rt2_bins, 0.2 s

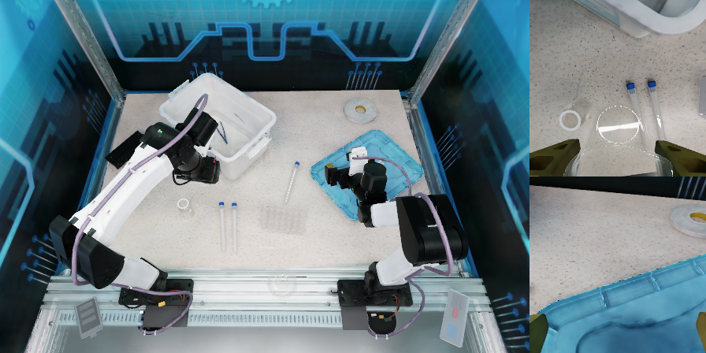R 382 -253 86, 90 20 -38, 23 -97 3, 93. L 262 169 218, 28 -5 -96, -16 -99 1, 45. Camera -169 0 953, 50 0 -87, 0 -100 0

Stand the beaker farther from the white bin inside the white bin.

0 128 128 128 128 128 128 0 155 122 152 126 119 113 179
